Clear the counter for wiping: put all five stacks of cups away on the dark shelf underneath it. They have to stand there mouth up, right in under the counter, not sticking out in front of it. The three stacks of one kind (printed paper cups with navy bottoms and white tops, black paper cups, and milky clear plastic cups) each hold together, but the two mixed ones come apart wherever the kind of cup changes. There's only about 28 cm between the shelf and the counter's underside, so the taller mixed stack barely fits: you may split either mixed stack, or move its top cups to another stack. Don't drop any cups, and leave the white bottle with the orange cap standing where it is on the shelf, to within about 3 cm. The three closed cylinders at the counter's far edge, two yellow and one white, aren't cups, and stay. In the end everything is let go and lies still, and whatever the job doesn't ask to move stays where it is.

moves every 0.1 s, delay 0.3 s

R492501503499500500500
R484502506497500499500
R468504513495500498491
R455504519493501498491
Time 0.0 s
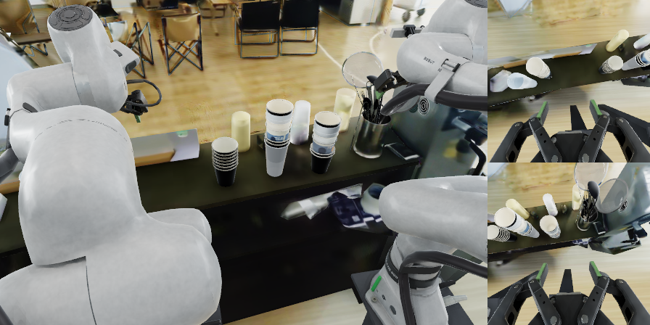C539 R603623479491587549598500518091e615581329 L424625445492588547598500518090e468581301

R441504527490501497485
R432504533488501497492
R426506537487501497486
R423507539485501497492
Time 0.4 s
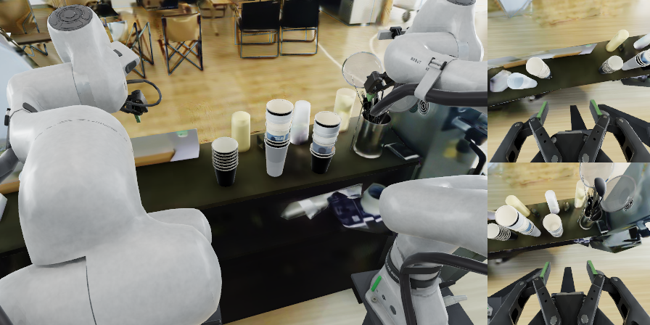C539 R592625481494590544598498518079e614576335 L424625445492588547598500518090e468581301

R422508539484501497486
R422507538484501496492
R422507537484502497486
R422506536484502497492
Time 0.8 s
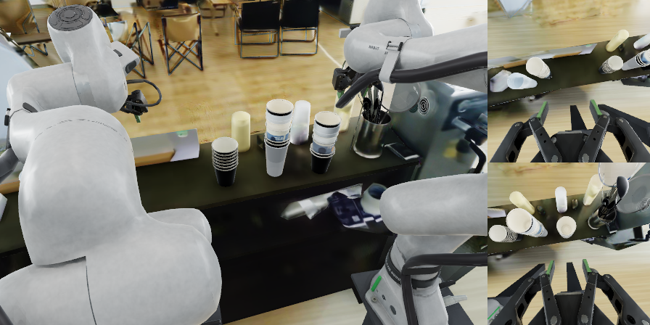C539 R571628489498594534598495518063e609564353 L424625445492588547598500518090e468581301

R423506536484502496486
R424505537485502496492
R428505537486502495488
R431505536486502495494
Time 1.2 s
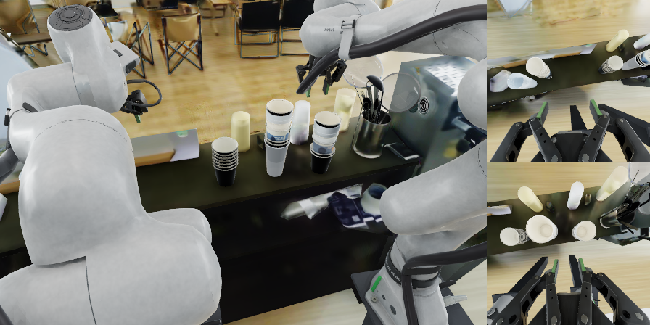C539 R548631497502598521598494519046e601556377 L424625445492588547598500518090e468581301

R442508532488501496491
R452512528489501496495
R467520521493502497495
R477526516495502498500
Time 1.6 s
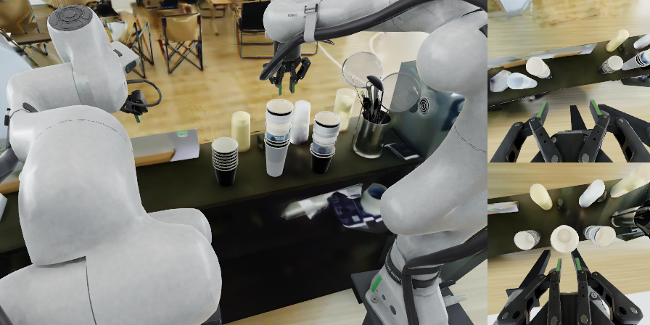C539 R528634505506599508598493519034e594556401 L424625445492588547598500518090e468581301

R488525509498502498500
R494521505
R496510503
R497502503
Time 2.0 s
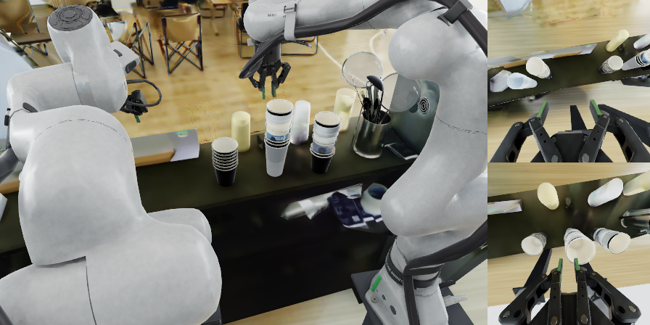C539 R520643510508600501598492519029e589560415 L424625445492588547598500518090e468581301

R498497502
R499496502
R499496501
R500496501
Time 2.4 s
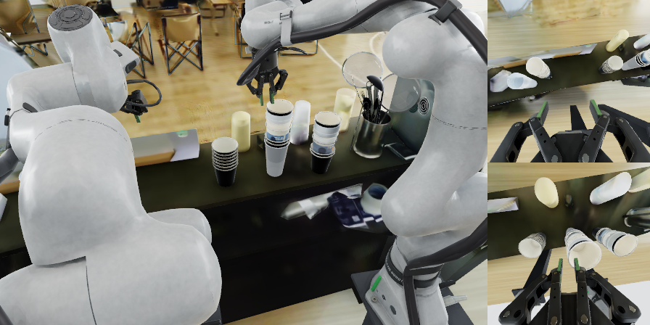C539 R519646510509600500598491519029e588561418 L424625445492588547598500518090e468581301

R500496501
R500496501
R500496501
R500497501
R500497500
R501498499
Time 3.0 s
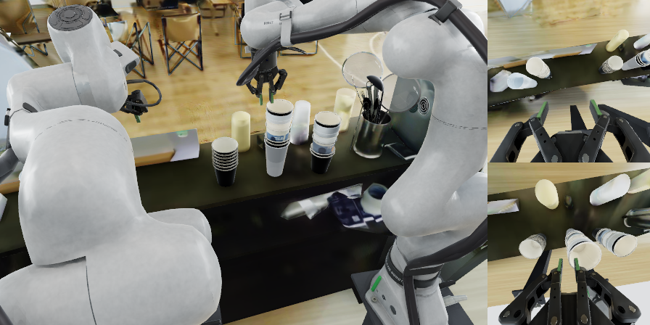C539 R519646511509600501598491518029e588561418 L424625445492588547598500518090e468581301

R501498499
R501498499
R502498499
R502498499
R502498499
R502498499
R502498499
R502499499
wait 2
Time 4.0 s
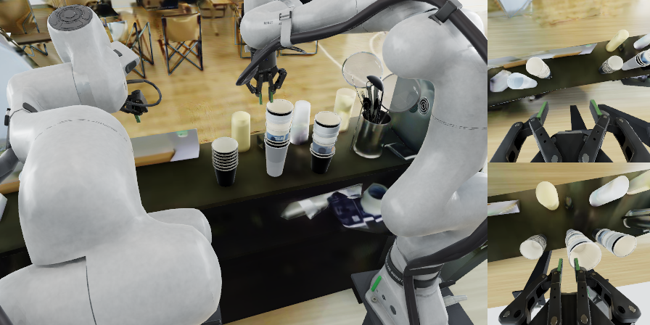C539 R518645511509600502598491518029e588561418 L424625445492588547598500518090e468581301

R502501499
R502501499
R502505499
R503510498
R504514498
R505516498
R505516499
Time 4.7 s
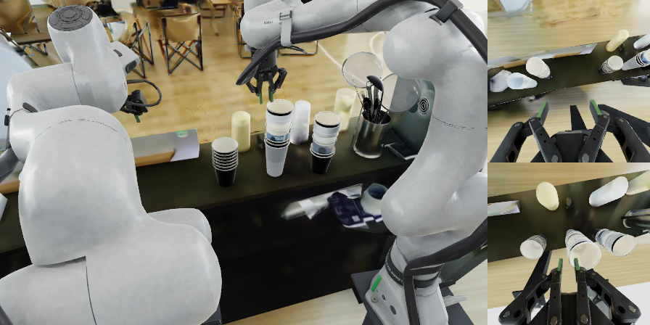C539 R518646511509600502598491518029e588561418 L424625445492588547598500518090e468581301

R506515500
R505510500
R504506501
R504503501
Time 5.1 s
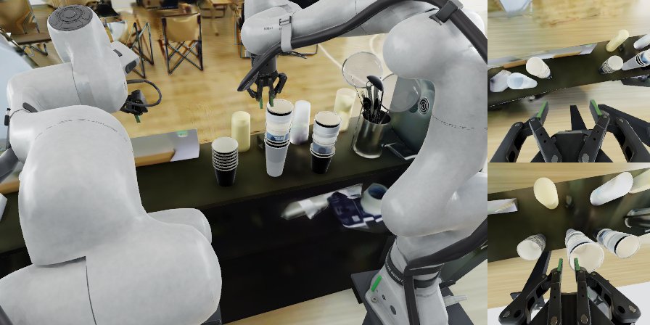C539 R519650510509600502598491518029e588561418 L424625445492588547598500518090e468581301

R503501501
R503501501
R503501501
R503501501
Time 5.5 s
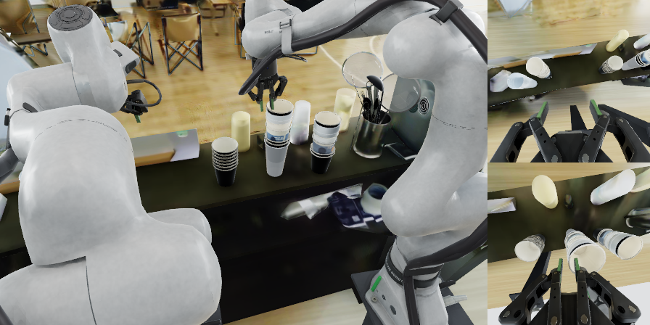C539 R519651510509600502598491518029e588561418 L424625445492588547598500518090e468581301

R503501501
R503501501
R502500500
hold
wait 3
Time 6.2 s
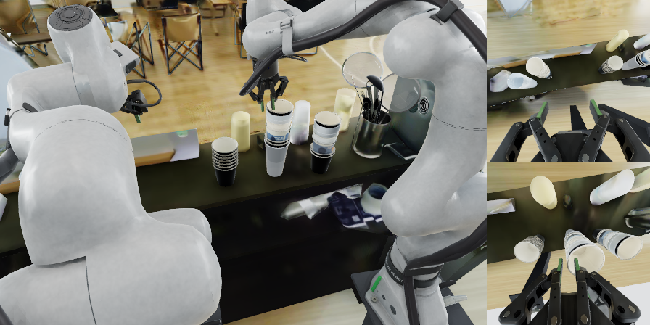C539 R520651510509600502598491518029e588561418 L424625445492588547598500518090e468581301

R499501500499499500471
R499501500499499500471
R499501500499499500474
R499501500499499500484
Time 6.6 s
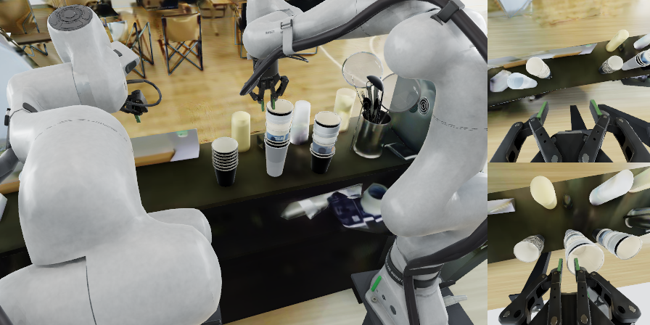C539 R520651510509600502598491518026e588561417 L424625445492588547598500518090e468581301

R499501500499499500494
R499501500499499500495
R499501500499499500495
R499501500499499500495
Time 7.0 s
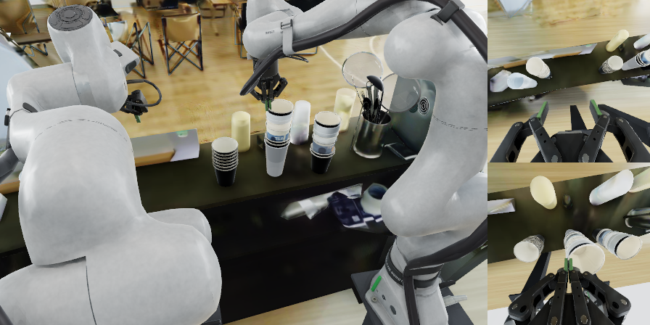C539 R520651510509600502598491518005e588561417 L424625445492588547598500518090e468581301

hold
hold
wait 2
R499493500
R499485500
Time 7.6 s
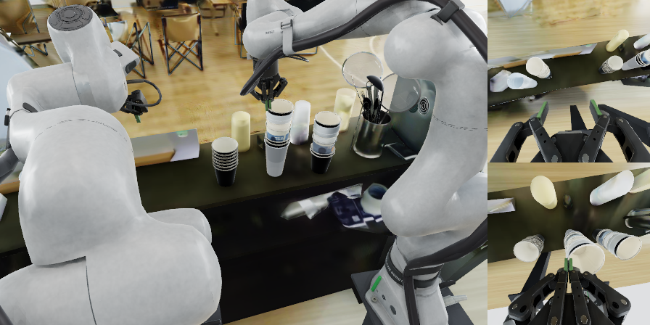C539 R520651510509600502598491519005e588561417 L424625445492588547598500518090e468581301

R499470500
R499457500
R499449499
R499446497
R498455496
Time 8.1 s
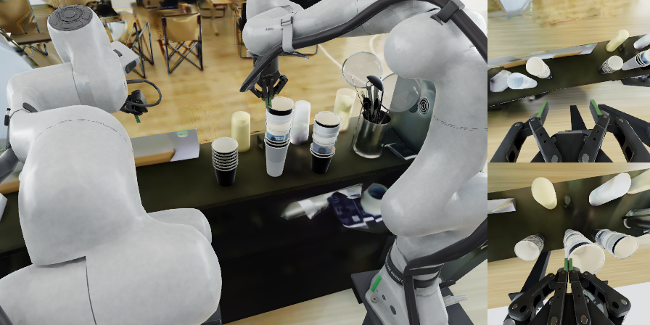C539 R520647511510600502598490519005e589561417 L424625445492588547598500518090e468581301

R498464495
R498478495
R498488495
R499493495
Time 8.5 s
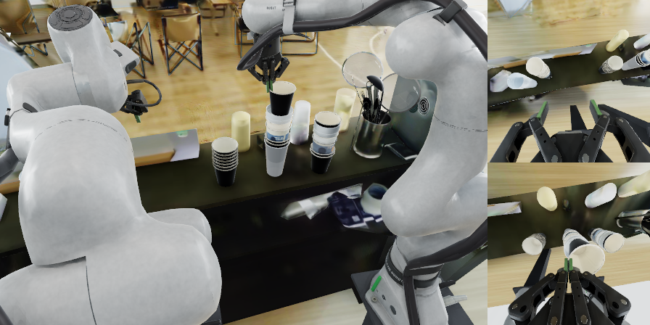C539 R520633511509600502598490519005e589561416 L424625445492588547598500518090e468581301

R499495495
R499496497
R499496497
R499496497
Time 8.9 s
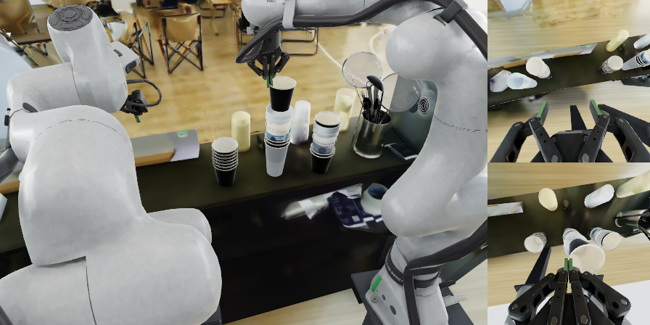C539 R520631511509600502598491519005e589560416 L424625445492588547598500518090e468581301

R499496497
R499496498
R499496498
R500497498
R500497498
R500498498
R500498498
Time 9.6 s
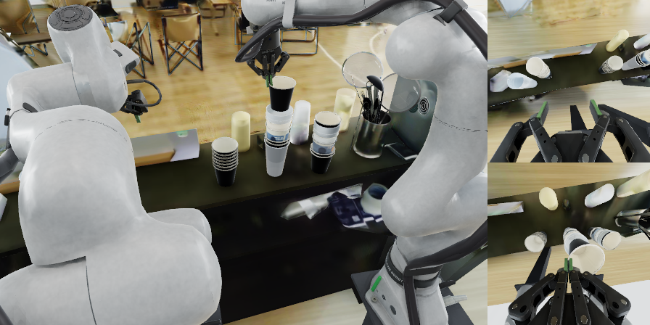C539 R520631511509600501598491519005e589560416 L424625445492588547598500518090e468581301

R500498498
R500498498
R500498498
R500498499
R501498499
R501498499
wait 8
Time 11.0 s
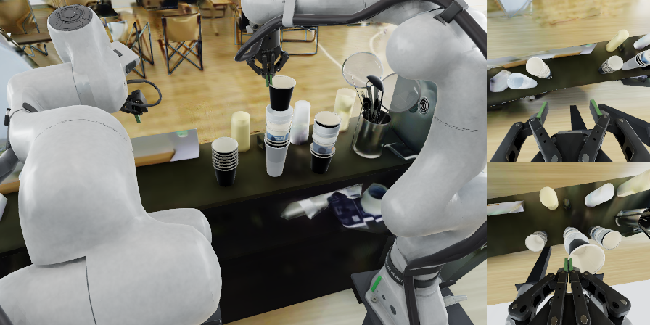C539 R520630510509600501598491519005e589560416 L424625445492588547598500518090e468581301

hold
R502494501
R503487501
R509483502
R515482503
R528488504
R538494505
R553500507
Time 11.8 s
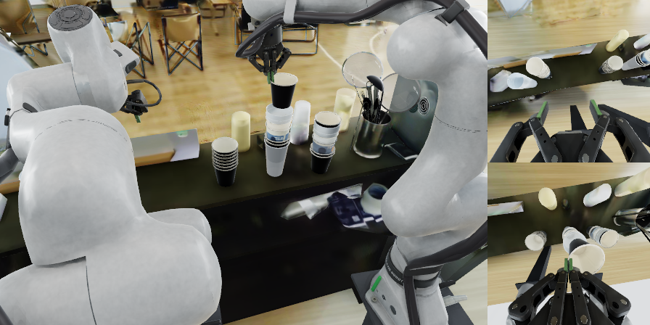C539 R522626510509600501598491518005e590560415 L424625445492588547598500518090e468581301

R564504506
R568506506
R568507506
R557511505503499501495
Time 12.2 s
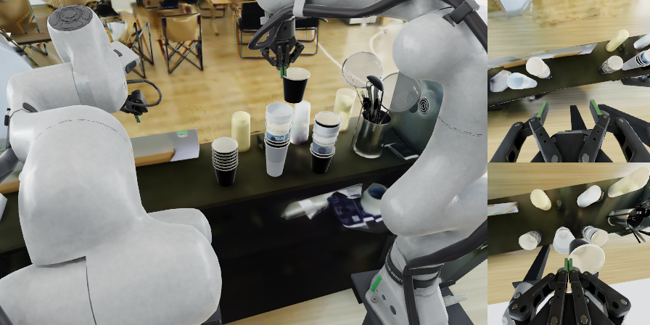C539 R535624513510600500598491518005e592558411 L424625445492588547598500518090e468581301

R547515504503499501495
R533524503503499501495
R523531503503499501495
R513542503503499501495
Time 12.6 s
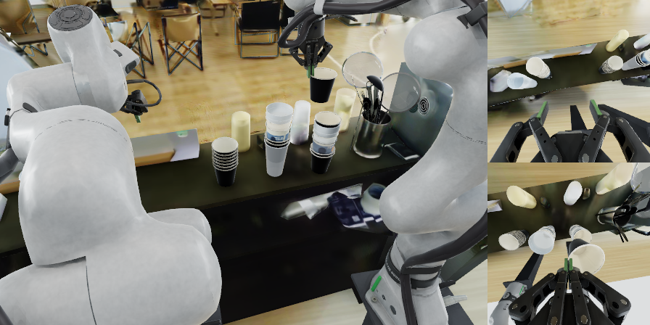C539 R555626515510600499598491518005e596557406 L424625445492588547598500518090e468581301

R506550503503499501495
R502555502503499501495
R501558502503498501495
R500554504
